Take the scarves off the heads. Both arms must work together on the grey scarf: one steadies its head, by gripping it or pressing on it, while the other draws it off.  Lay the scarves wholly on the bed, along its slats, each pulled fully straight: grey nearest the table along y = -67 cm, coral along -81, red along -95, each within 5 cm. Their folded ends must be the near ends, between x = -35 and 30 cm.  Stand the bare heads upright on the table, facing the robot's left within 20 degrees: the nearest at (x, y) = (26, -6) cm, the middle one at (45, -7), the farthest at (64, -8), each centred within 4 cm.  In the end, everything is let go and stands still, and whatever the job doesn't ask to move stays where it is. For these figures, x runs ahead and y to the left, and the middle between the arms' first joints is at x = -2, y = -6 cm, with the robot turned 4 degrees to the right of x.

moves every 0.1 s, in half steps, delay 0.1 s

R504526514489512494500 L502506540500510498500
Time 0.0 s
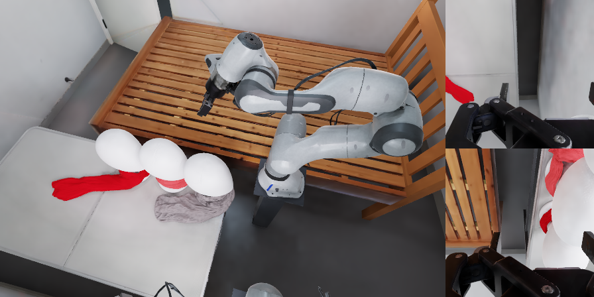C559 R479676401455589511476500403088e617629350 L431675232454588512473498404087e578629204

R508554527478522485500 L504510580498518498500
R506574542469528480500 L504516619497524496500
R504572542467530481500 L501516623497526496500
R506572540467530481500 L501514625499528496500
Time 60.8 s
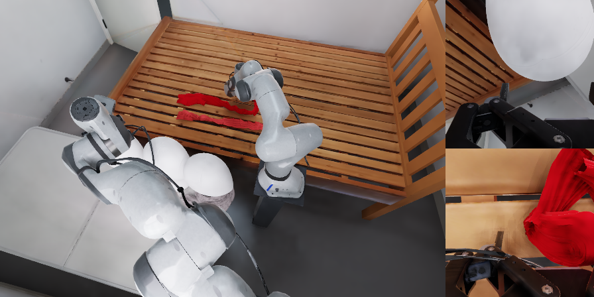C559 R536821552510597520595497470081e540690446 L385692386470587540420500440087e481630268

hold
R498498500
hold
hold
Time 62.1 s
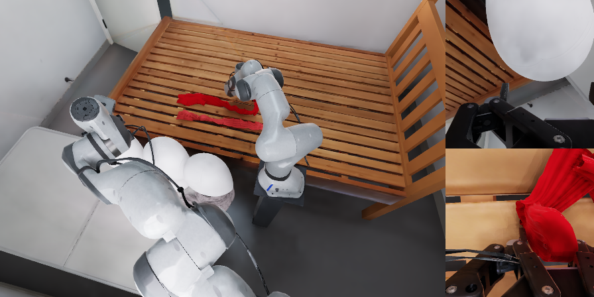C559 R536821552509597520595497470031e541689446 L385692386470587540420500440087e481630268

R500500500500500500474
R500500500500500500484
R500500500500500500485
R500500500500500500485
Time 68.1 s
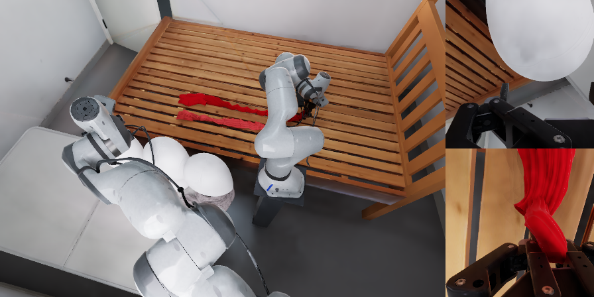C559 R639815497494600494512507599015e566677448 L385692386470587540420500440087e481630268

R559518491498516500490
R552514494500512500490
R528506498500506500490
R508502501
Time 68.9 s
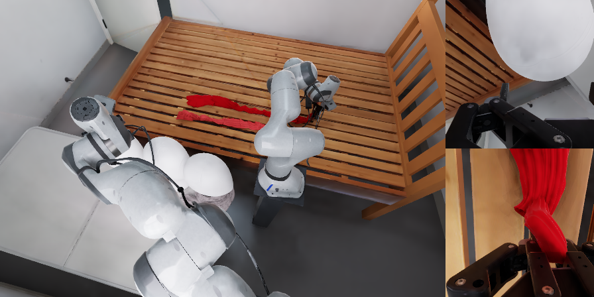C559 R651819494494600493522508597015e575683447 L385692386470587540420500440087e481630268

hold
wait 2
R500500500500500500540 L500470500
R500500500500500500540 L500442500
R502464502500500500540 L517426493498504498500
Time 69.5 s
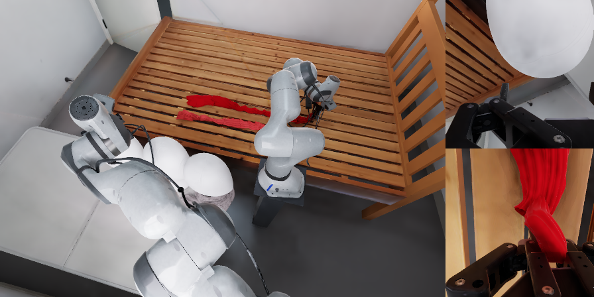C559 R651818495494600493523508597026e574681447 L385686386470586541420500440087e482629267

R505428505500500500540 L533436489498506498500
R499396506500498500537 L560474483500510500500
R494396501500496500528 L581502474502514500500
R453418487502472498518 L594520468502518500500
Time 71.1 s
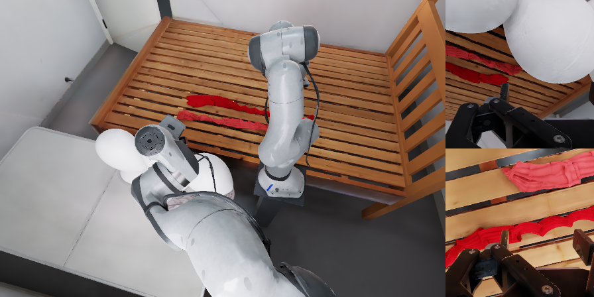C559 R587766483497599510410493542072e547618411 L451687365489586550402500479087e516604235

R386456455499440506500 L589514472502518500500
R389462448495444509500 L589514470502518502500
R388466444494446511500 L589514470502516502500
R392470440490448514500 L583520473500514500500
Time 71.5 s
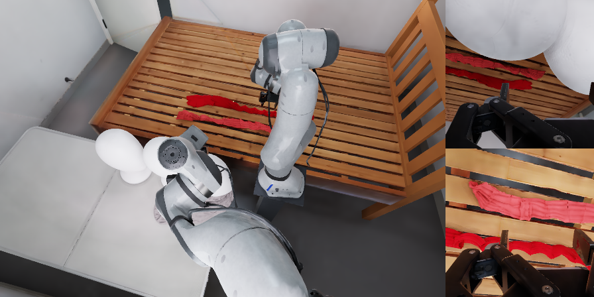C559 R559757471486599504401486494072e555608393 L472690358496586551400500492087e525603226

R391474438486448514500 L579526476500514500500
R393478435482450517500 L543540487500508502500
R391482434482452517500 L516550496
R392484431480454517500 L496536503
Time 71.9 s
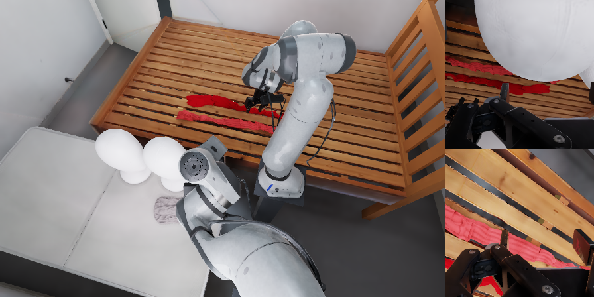C559 R536753456476596484412471461072e559605386 L483698355499586551400500498087e528603221

R394486431478456517500 L499510506
R394486431476456518500 L503492504
R394490431476456518500
R392490431476456518500
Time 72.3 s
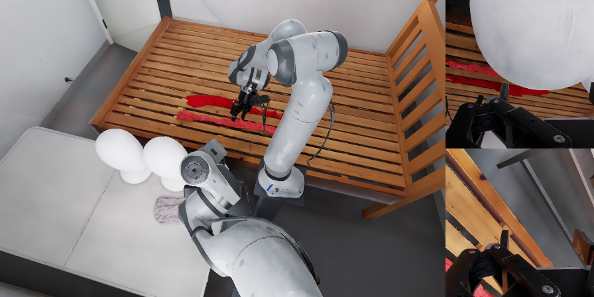C559 R516750441473588462431455444072e554606386 L482699355499586551400500499087e527603223

R392490431476456518500
R395488433476456518500
R392488431476456518500
R394490431478456517500
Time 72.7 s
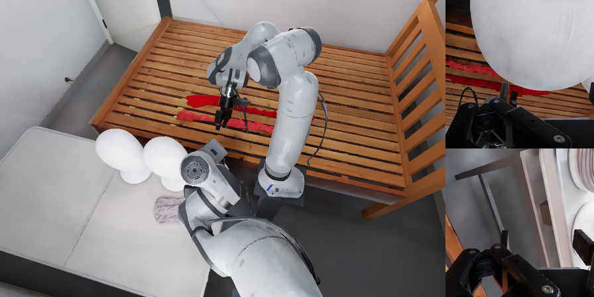C559 R491748423480574436463434435072e538610391 L483700355499586551400500499087e527603223

R392490431476456518500
R403496424472454516500
R412500416470450515500
R452518408465448509500
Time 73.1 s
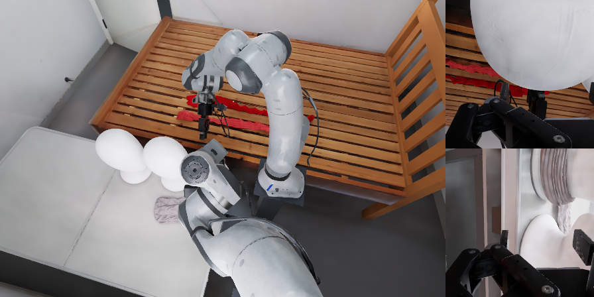C559 R471747405498558418494418443072e521619395 L483700355499586551400500499087e527603223

R479528402464448501500
R511538413467454497500
R519536424471460496500
R520522446479470497500
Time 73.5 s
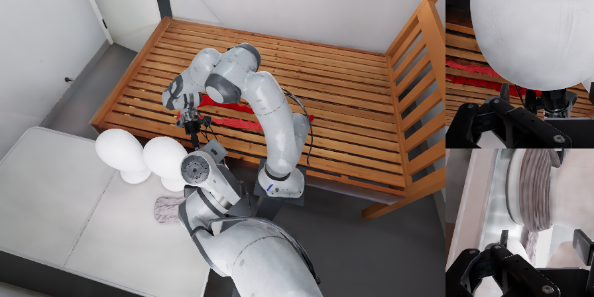C559 R471753386525538411508407463072e507631398 L483700355499586551400500499087e527603223

R513518464484478498500
R504508489492488499500
hold
R499498508
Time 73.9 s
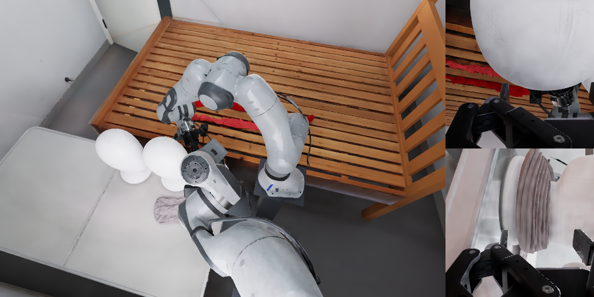C559 R473757379537528412511404474072e501639398 L483700355499586551400500499087e527603223

R501494504
hold
hold
hold
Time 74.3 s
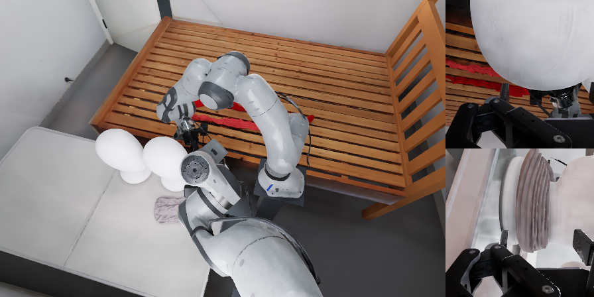C559 R473756380537528412511404474072e501638398 L483700355499586551400500499087e527603223

hold
R509508476500500502493 L500516498
R519516453502500502493 L502532498
R524520444502502500495 L502534500
R517516455 L502522502
R510510470 L502512502
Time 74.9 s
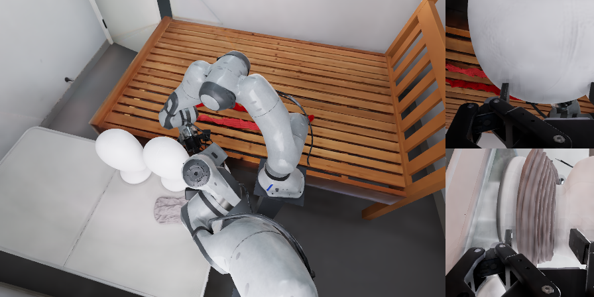C559 R477759371538529412511404473065e501636396 L483705355499586551400500498087e526603225

R508508474 L500514500
R504504483 L500512500
R499500494 L500510498
R499498496 L500512498
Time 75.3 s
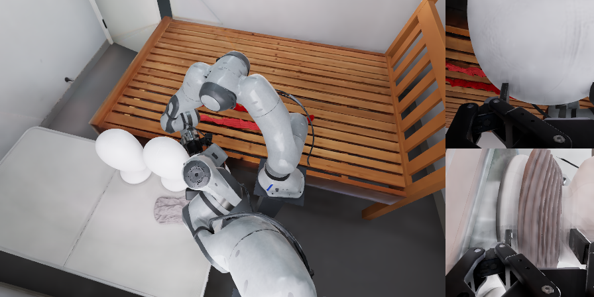C559 R479760368537529412511404473065e501636395 L483705355499586551400500498087e525603226

R499498496 L500510498
R499498496 L499510496
R499498496 L499510496
R499498496 L499512496
R499498496 L499510496
R499498496 L500510498
R499498496 L500512498
R499498496 L500510498
R499498496 L500510498
R499498496 L499512496
R501498494498500500460 L500510498
R501498492498500500460 L500510498
R503500491500498500460 L499512496
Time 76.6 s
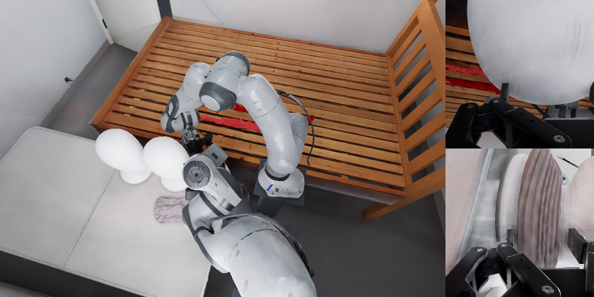C559 R478760367536528411511404474052e501635395 L483705355499586552400500498087e525603226

R503504493502498500460 L499512496
R502508500502500500460 L499512496
R502508502502500500465 L499512496
R502506502500500500465 L499512496
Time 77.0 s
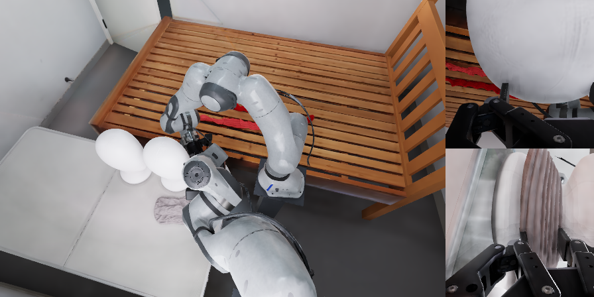C559 R478759366537528411511404474035e501635394 L483705355499586552400500499087e525603226

R502506502500498500465 L499512496
R498504516 L499512496
R492500529 L499512496
R484494541 L499512496
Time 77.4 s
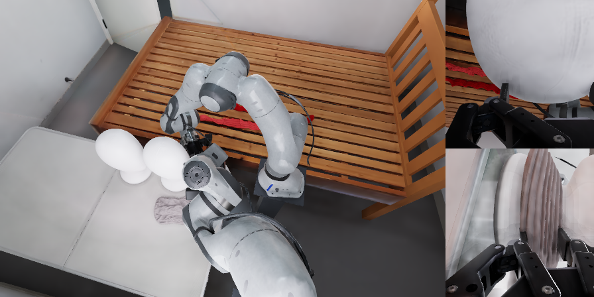C559 R478760367538528412511404474035e501636395 L483705355499586552400500499087e525603226

R483488545 L499512496
R484490541 L499512496
R486492539 L499512496
R492496526 L499512496
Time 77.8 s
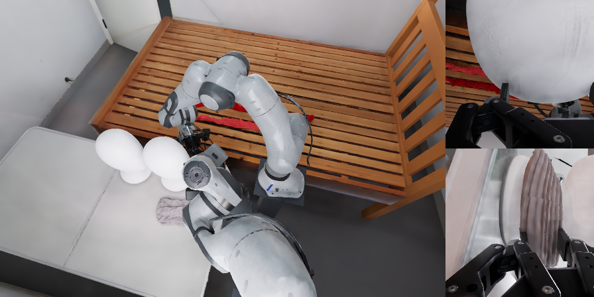C559 R475758375537528412511404474035e501638397 L483705355499586552400500499087e525603226

R496498515 L499512496
R501500506 L499512496
R499500506 L499512496
R499500506 L499512496
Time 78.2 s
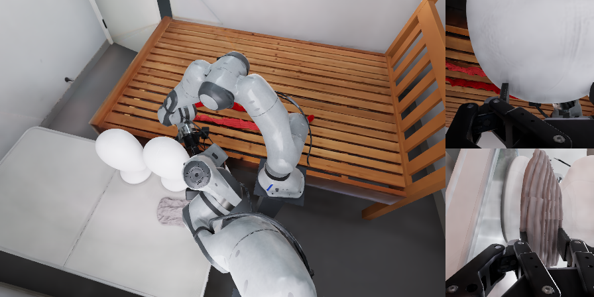C559 R475758376538528412511404474035e501638398 L483705355499586552400500499087e525603226

R499500506 L499512496
R499500506 L499512496
R499500504 L499512496
L499512496
L499512496
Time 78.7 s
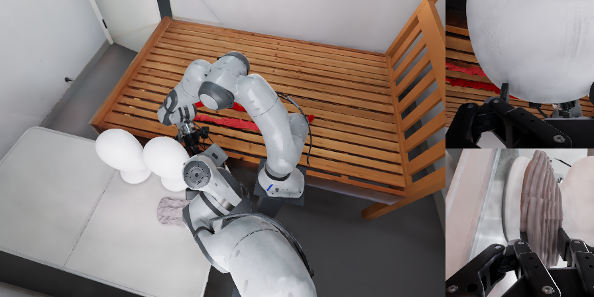C559 R474758376537528412511404474035e501638398 L483705355499586552400500499087e525603226

L499512496
L499512496
L499512496
R506502487500500500521 L499512496
R512506474500500500521 L499512496
R515508465502502502521 L499512496
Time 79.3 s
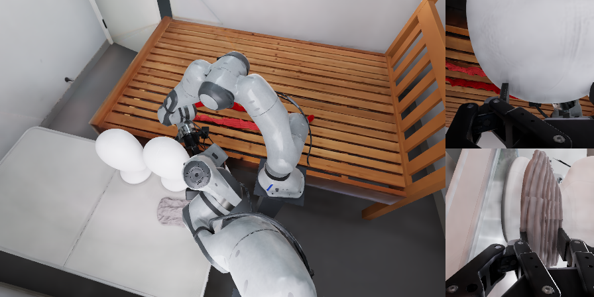C559 R475758375538528412511404474039e501638398 L483705355499586552400500499087e525603226

R513506466502502502514 L499512496
R507500481 L499512496
R501502494 L499512496
L499512496
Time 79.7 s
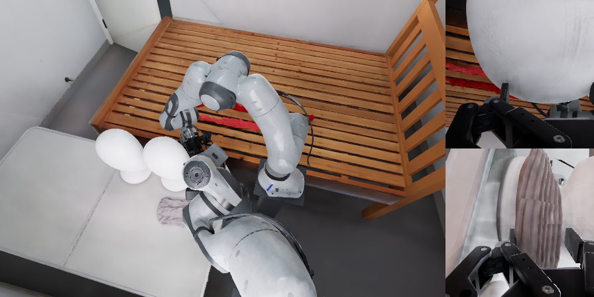C559 R477759370538529412511404473056e501636396 L483705355499586552400500499087e525603226

L499512496
L499512496
L499512496
L499512496
L499512496
L499512496
L499512496
L499512496
L499512496
L499512496
R500500498500500500460 L499512496
R500500498500500500460 L499512496
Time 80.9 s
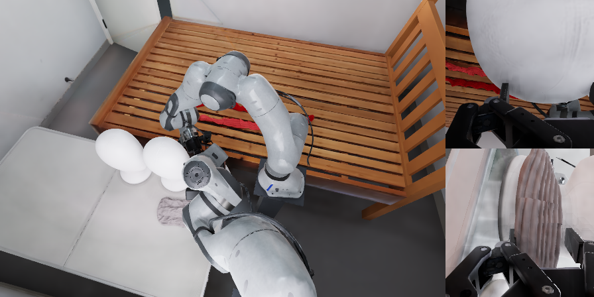C559 R477759370537529412511404473055e501636396 L483705355499586552400500499087e525603226

R500500500500500500460 L499512496
R500500500500500500460 L499512496
R500498500500500500465 L499512496
R500498500500500500465 L499512496
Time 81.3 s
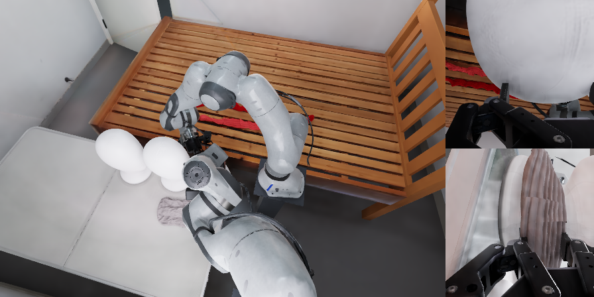C559 R477759370537529412511404473036e501636396 L483705355499586552400500499087e525603226

R500498500500500500465 L499512496
L499512496
L499512496
L499512496
L499512496
L499512496
L499512496
R497492531502506500490 L499512496
R493484562502514502490 L499512496
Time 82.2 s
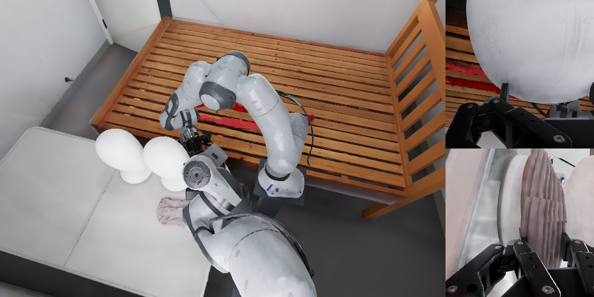C559 R477759371536529412510404472036e503636397 L483705355499586552400500499087e525603226

R493476584502520502490 L499512496
R494476580502520502490 L499512496
R493480572504516499490 L499512496
R488480571504516499490 L499512496
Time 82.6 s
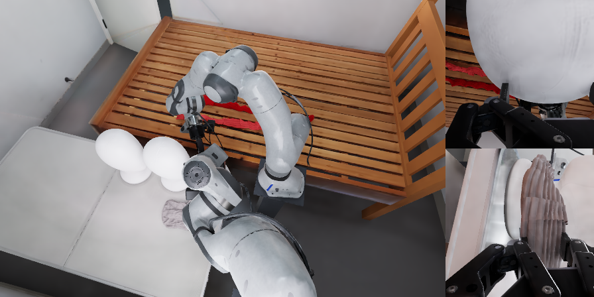C559 R476754388523532408507405469035e507634403 L483705355499586552400500498087e525603226

R490478578502518502490 L499512496
R492478580502520502490 L499512496
R492472580502520500490 L499512496
R489468576502518500490 L499512496
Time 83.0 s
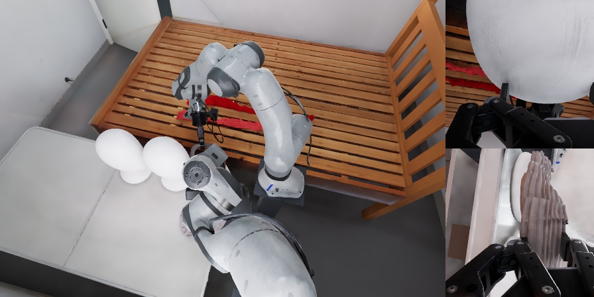C559 R474749405509534407503406466035e512633408 L483705355499586552400500498087e525603226

R490462578502520500490 L499512496
R490458580502522500490 L499512496
R490448580502524502490 L499512496
R488442579502524502490 L499512496
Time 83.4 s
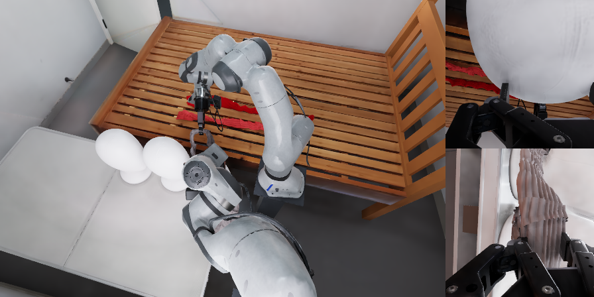C559 R472742420496536407498407464035e516632411 L483705355499586552400500498087e525603226

R487434575502526500490 L499512496
R487430573500526500490 L499512496
R488420571500528500490 L499512496
R488414569500528500490 L499512496
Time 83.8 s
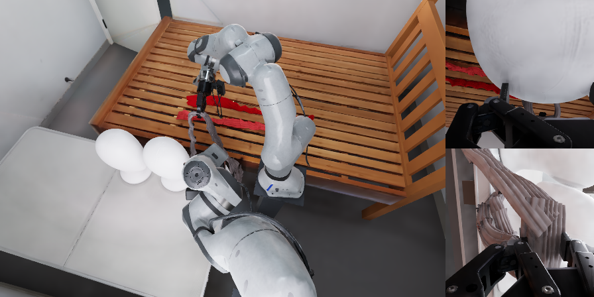C559 R469728436478537410491407464035e523629413 L483705355499586552400500498087e525603226

R488410565500528500490 L499512496
R487410563500528500490 L499512496
R487412563500528500490 L499512496
R489410562498528500490 L499512496
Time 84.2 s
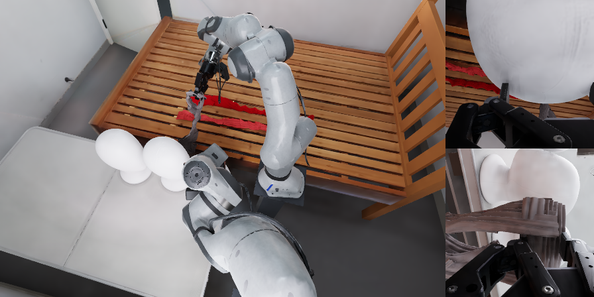C559 R467706451457538418483407466035e531623411 L483705355499586552400500498087e525603226

R488408565498528500490 L499512496
R486410565500528500490 L499512496
R473412563500532500490 L499512496
R460416559498534500490 L499512496
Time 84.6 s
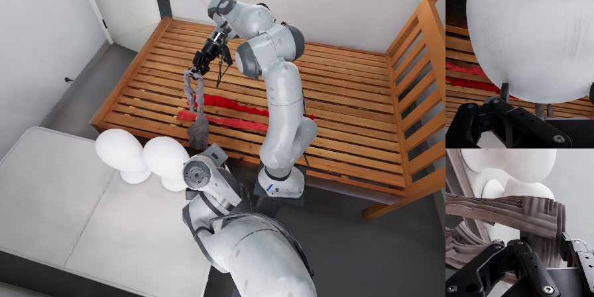C559 R464689464442537427477407471035e536619409 L483705355499586552400500498087e525603226

R441426553498536500490 L499512496
R429432549500538500490 L499512496
R411442540500540500490 L499512496
R404450531498540502490 L499512496
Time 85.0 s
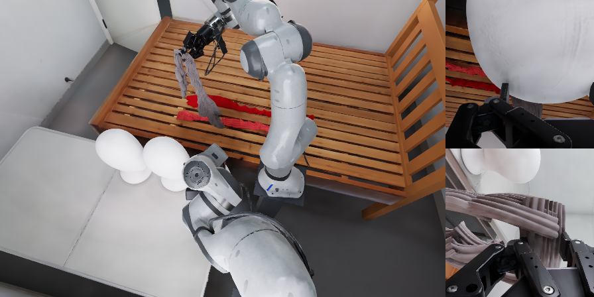C559 R449671476423537448470407480035e539614403 L483705355499586552400500498087e525603226

R397466528498540502490 L499512496
R397474526498540502490 L499512496
R396484522500538502490 L499512496
R398492520500536502490 L499512496
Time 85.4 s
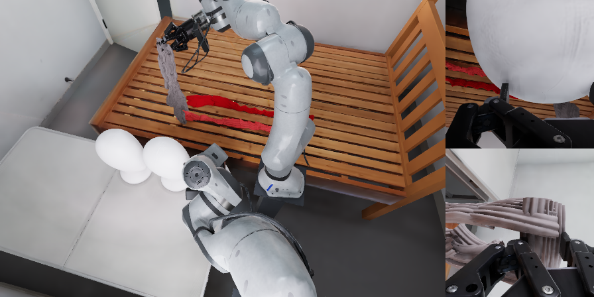C559 R430665481411535469467406489035e538612396 L483705355499586552400500498087e525603226

R400504519500534500490 L499512496
R402510519500534500490 L499512496
R406520518500532500490 L499512496
R408526518500532502490 L499512496
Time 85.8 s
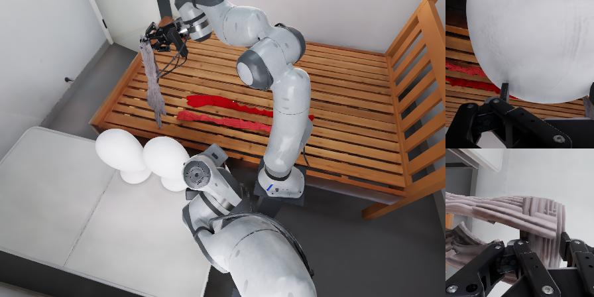C559 R410666484407535492465406497035e533612393 L483705355499586552400500498087e525603226

R410528518500530502490 L499512496
R410526518502530500490 L499512496
R425520515502524500490 L499512496
R439516513500520500490 L499512496
